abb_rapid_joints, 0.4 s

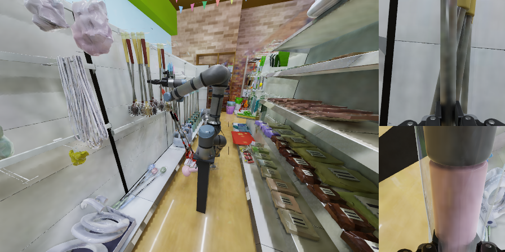R joints 22 -209 -93 92 54 -49, 115 129 162, 28 88 -39, 49 22 85, 38. L joints -103 -86 -117 28 121 -5, 541 241 1103, 95 31 7, 30 -95 11, 18. Camera -112 1117 1093, 29 -89 -37, -95 -31 0
T_ROB_R: MoveAbsJ [22.4,-208.5,-92.7,92.4,53.6,-48.8], vmax, fine, tool0;
T_ROB_R: g_MoveTo 37.8;
T_ROB_L: MoveAbsJ [-103.2,-86.1,-117.0,27.6,121.2,-4.5], vmax, fine, tool0;
T_ROB_L: g_MoveTo 18.1;

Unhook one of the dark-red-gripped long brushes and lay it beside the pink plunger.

T_ROB_R: MoveAbsJ [23.6,-208.7,-92.7,92.8,54.4,-50.1], vmax, fine, tool0;
T_ROB_R: g_MoveTo 0.0;
T_ROB_L: g_MoveTo 0.0;
